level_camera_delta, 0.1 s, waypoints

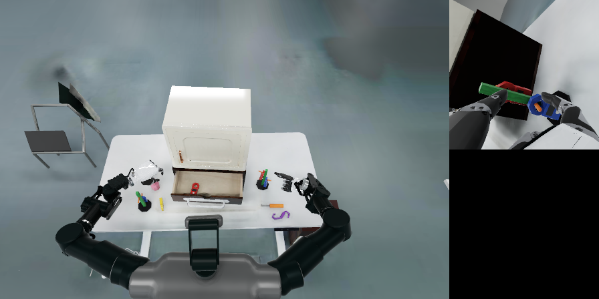R 285 1150 648, -76 31 57, 49 85 20, 39, tips 10 108 203, 8 174 212, -5 121 139, -23 127 137, -41 133 146. L -296 1107 606, 40 89 21, 59 -42 69, 24, tips 4 111 199, 6 164 204, 14 120 137, 31 123 129, 49 129 136. Camera 1267, 1 82 57, 100 -1 0

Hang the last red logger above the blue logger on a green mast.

R500500500501499501505t500501500i500499500 L550470475506525503504t500502500i500500500
